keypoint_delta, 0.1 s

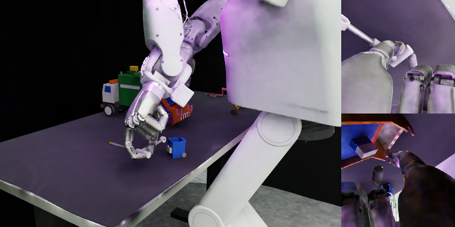R 32 209 1093, -8 99 -6, 70 10 71, 20, tips -38 -80 197, -34 -106 195, -18 -75 99, 1 -78 91, 19 -87 80. L -59 290 702, 22 96 -15, -60 1 -80, 13, tips -40 85 193, -39 106 194, -17 75 101, 3 76 93, 21 82 84. Camera 338, 0 26 97, 100 0 0

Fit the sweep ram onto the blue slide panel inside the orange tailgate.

R497497505500499491508502496t500500500i500500500 L501494507509501519494499498
